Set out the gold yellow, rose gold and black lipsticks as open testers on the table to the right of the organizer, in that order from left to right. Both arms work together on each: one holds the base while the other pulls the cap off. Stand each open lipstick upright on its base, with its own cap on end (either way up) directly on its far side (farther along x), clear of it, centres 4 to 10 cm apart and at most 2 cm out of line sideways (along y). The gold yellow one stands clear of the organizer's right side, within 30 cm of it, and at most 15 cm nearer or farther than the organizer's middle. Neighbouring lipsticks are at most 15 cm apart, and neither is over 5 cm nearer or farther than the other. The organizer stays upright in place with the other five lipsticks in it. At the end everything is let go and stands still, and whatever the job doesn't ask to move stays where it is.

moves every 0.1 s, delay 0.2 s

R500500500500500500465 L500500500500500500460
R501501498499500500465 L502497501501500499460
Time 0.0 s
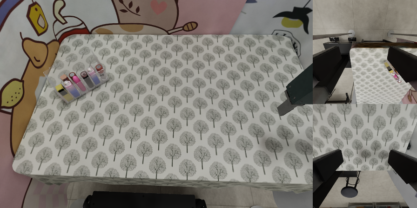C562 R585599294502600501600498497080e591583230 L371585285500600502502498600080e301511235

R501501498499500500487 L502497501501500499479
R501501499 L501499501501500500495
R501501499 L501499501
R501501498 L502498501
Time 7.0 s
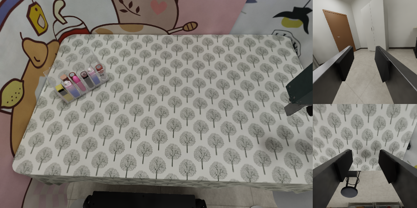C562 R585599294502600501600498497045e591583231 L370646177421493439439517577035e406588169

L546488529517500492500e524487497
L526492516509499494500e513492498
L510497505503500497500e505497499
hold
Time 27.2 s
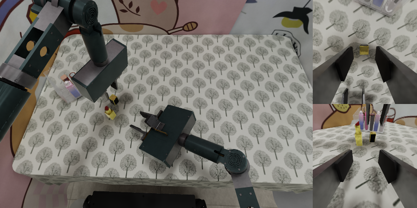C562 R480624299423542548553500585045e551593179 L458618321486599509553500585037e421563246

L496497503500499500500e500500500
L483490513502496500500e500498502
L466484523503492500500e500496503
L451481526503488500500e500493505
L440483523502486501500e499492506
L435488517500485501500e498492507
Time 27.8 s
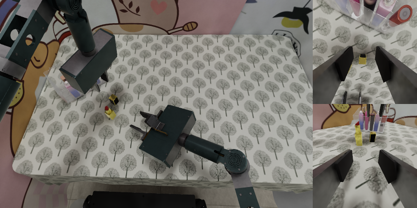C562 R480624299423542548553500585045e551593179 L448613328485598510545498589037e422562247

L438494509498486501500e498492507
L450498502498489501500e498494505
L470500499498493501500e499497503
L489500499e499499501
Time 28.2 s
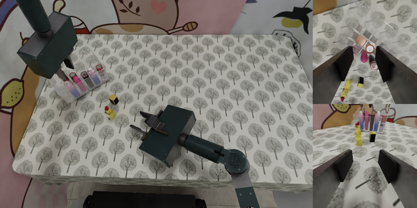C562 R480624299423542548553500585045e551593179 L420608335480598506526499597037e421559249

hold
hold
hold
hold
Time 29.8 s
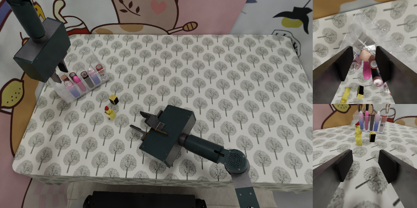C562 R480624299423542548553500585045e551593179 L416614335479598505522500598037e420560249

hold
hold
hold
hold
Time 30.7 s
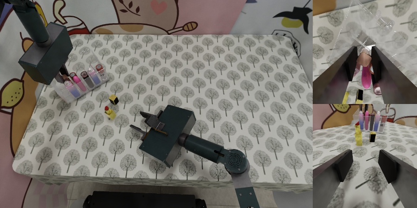C562 R480624299423542548553500585045e551593179 L416617335479598504522500598022e420559250

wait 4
L500475506e500491508
L501429514e500471524
L501419515e500466525
L501457510e500482512
L500492503
hold
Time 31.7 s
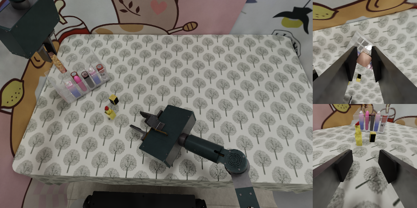C562 R480624299423542548553500585045e551593179 L416593339479598504522500598022e421551256

hold
hold
L504500500501502499490e501502498
L513499498501508499490e501507495
L524499495501516500490e501513492
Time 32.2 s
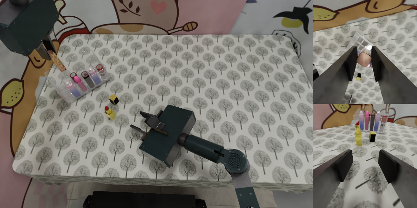C562 R480624299423542548553500585045e551593179 L417593339479598504522500597022e421550256

L536500492502524501490e502518487
L548503485502530501490e502522483
L557505477502535501490e501524481
L561508469501538501490e500525479
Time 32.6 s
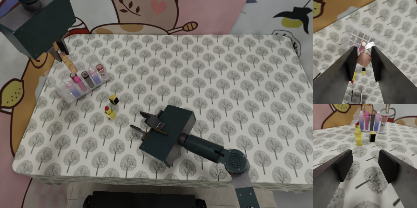C562 R480624299423542548553500585045e551593179 L430593336483598513550498586022e421556252

L562511460500538501490e500523479
L559513455499536502490e499521480
L550514455498532502490e499516483
L537512463499525502490e499513487
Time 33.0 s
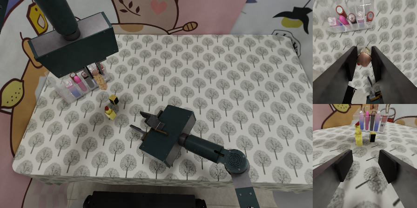C562 R480624299423542548553500585045e551593179 L457596320492598521589498545022e421566244

L521507477499515501490e499508492
L506503491500505501490e500503497
L501501498
hold
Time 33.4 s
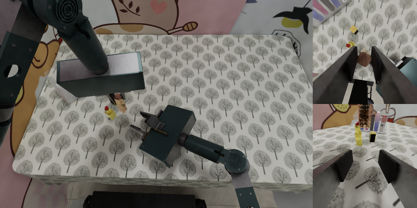C562 R480624299423542548553500585045e551593179 L471600306497598520599500514022e421570239

hold
hold
L500518501e500505493
L500551502e500515478
L500558498e500516475
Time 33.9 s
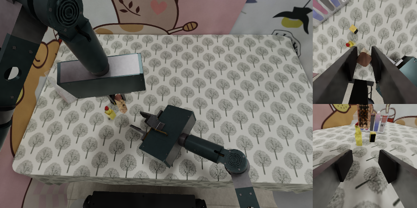C562 R480624299423542548553500585045e551593179 L471601306497598521599500514022e421571237

L499530494e500508487
L499506497
hold
hold
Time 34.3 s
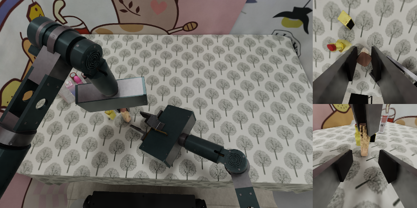C562 R480624299423542548553500585045e551593180 L471617306497598521599500514022e420576231

hold
R489506506e500501508
R469518517e500501524
R466520516e500501527
R483509506e500500513
R497501501
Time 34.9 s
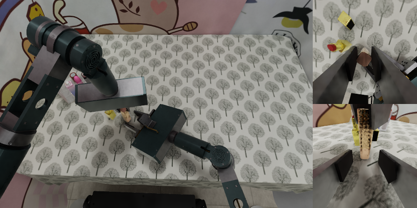C562 R473630303423542548553501585045e551594184 L471617306497598521599500514022e420576231

hold
hold
hold
R500500500501500499460
R500500501501500499460
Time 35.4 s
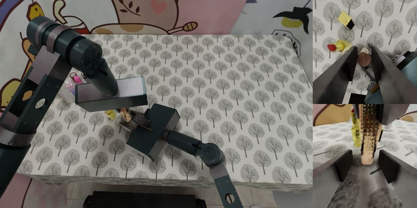C562 R470631304423542548553500585045e551594187 L471617306497598521599500514022e420576231

R499500500500500500478
R500500500500500500482
R500500500500500500482
R500500500500500500482
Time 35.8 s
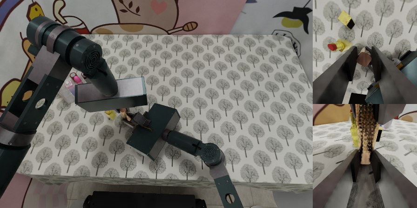C562 R471631304423542548553500585019e551594187 L471617306497598521599501514022e420575231

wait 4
L500487501e500496506
L500464500e501490515
L501460501e502489516
R501502500 L502479502e502493508
L500495502
hold
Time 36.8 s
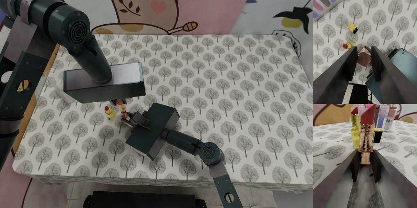C562 R470630304423542548553500585019e551593187 L470606306497598521599500514022e421573235

hold
hold
R500500500500500500527
R500500500500500500527
R500500500500500500517
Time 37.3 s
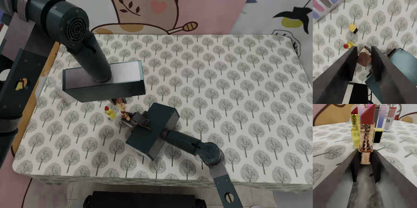C562 R470630304423542548553500585023e551593187 L470605306497598521599500514022e421572236

hold
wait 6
R514495496e500500492
R545486487500500501500e500499475
R569482477e500498464
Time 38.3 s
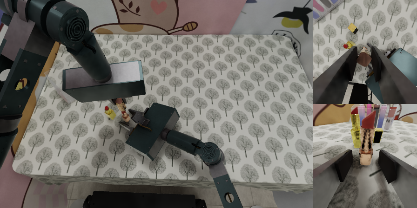C562 R471630304423542548552500585045e551593186 L470605306497598521599500514022e421572236

R558489478500501499500e500497470
R525497490e500499487
R505501498
hold
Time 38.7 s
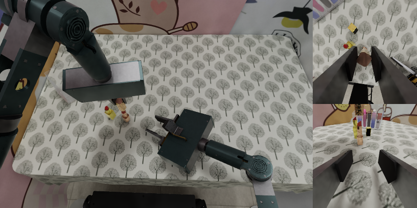C562 R493625296423542548553500585045e551593175 L470605306497598521599500514022e421572236

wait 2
L500502509e500496506
L501504528e500486519
L500504540e499479527
L499501532e499482521
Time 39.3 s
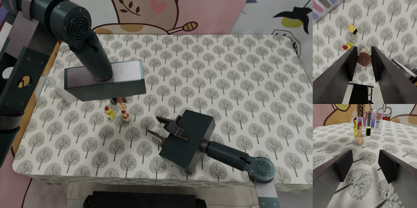C562 R493625295423542548553500585045e551593174 L471606309497598521599500514022e421571237

L499499513e500492509
L500499502
hold
hold
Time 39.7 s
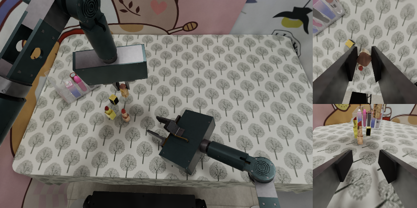C562 R493625295423542548553500585045e551593174 L471607319496598521599501514022e421566244

hold
L500518502e500504496
L500553501e500512486
L499560497e501514483
L499530495e501506491
L500506497
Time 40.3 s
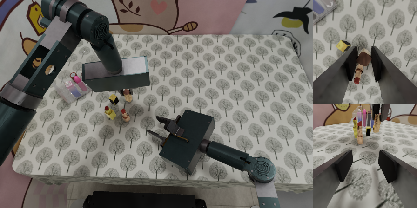C562 R493625295423542548553500585045e551593174 L472620320497598522599500514022e421568241

hold
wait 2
L500500500500500500516
L500500500499500500516
L500500500499500500511
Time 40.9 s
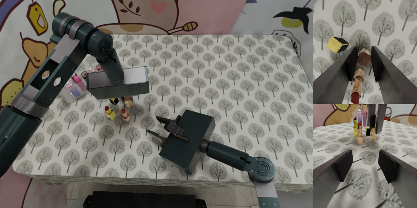C562 R493625295423542548553500585045e551593174 L471625319497598521599500514024e421570239

hold
hold
hold
hold
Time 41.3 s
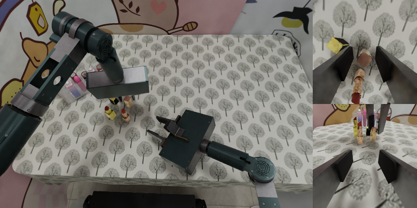C562 R493625295423542548553500585045e551593174 L471625320497598521599500514037e421569240

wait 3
L500494500e499500500
L500482500e499498503
L500480501e499497504
L500490502e500499501
hold
hold
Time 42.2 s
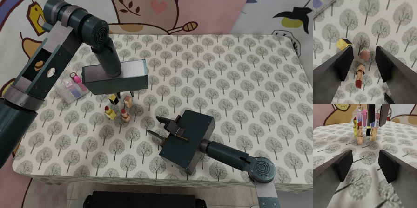C562 R493625295423542548553500585045e551593174 L471619320497598520599500514037e421568241

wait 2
L499500500500499499500e499501499
L497498502500495499500e500501499
L494497505500491498500e500499501
L492496507500487497500e500498502
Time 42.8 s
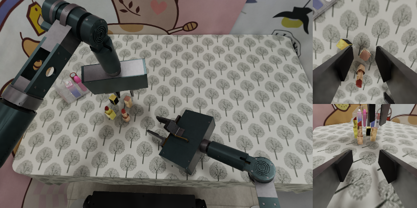C562 R493625295423542548553500585045e551593174 L470619320497598520599500516037e421568241

L489493509500482496500e500497503
L487492511500479495500e500496504
L485492512500476495500e500495504
L483492512499473494500e500494505
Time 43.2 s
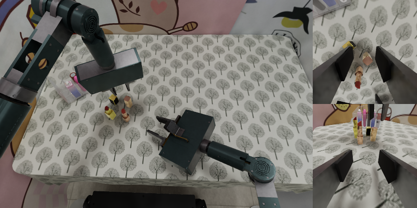C562 R493625295423542548553500585045e551593174 L467616323497598519592495539037e421567242

L481492512499471493500e500494505
L480492512499470494500e500494506
L479492512498469494500e500493507
L479492511498468493500e500493506
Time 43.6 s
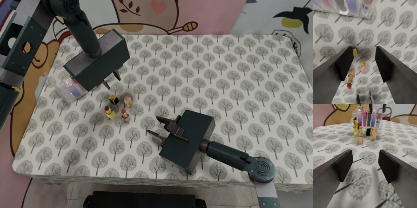C562 R493625295423542548553500585045e551593174 L459613329498598517567488574037e421565244

L479494509498468493500e500494505
L479495508498468494500e499494506
L479496507497468494500e499493506
L480497506497470495500e499493506
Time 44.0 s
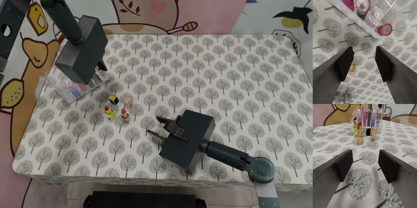C562 R493625295423542548553500585045e551593174 L450610333500599513522487597037e421562247

L482497504497472495500e499493506
L483498503496473495500e499494506
L485499502496475496500e499494506
L487499502497479497500e499495504
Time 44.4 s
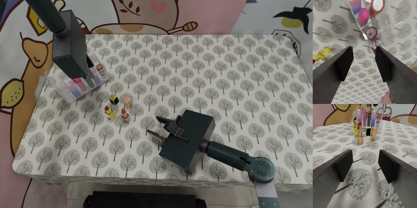C562 R493625295423542548553500585045e551593174 L441609336502600509475492596037e421559249

L489500501497482497500e499496503
L491500501498486498500e499497503
L494500501498490499500e499498502
L497500500499494499500e500499501
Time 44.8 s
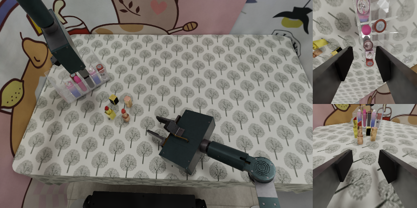C562 R493625295423542548553500585045e551593174 L436608337505600505446498584037e421557251

Le500500499
hold
hold
hold
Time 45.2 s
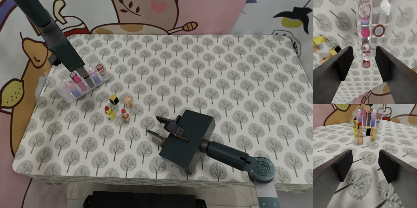C562 R493625295423542548553500585045e551593174 L435608337505600505440499580037e421556252

hold
L499508501e500501500
L498521502e499502498
L499522501e499502498
L500511500e500501499
L500502500
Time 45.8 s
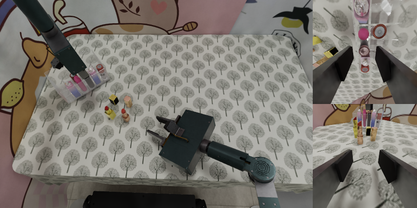C562 R493625295423542548553500585045e551593174 L434613338505600505440499580037e421557251

hold
hold
hold
L500500500500499500462
L500500500500499500462
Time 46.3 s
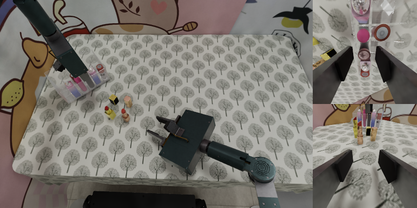C562 R493625295423542548553500585045e551593174 L434615337505600504440500580037e420557251

L500500500500500500481
L500500500500500500481
L500500500500500500481
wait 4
L501477505e500490508
L502435512e500471521
L502426514e500467523
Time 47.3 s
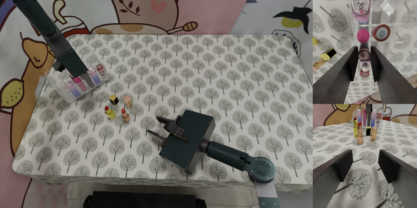C562 R493625295423542548553500585045e551593174 L434614337505600503439500579019e420556252

L501462508e500483511
L500492502
hold
hold
